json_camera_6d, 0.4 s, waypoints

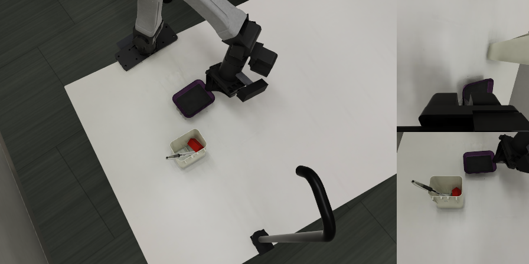R 28 -132 1082, -27 61 74, -72 39 -58, 2. Camera 1041, 1 -29 -96
{"arm": {"position": [0.028, -0.132, 1.082], "rotation": [0.643, 0.691, -0.330, -0.716, 0.388, -0.581], "gripper": 0.002}}

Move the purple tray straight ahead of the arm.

{"arm": {"position": [0.020, -0.119, 1.100], "rotation": [0.633, 0.698, -0.335, -0.723, 0.377, -0.579], "gripper": 0.000}}
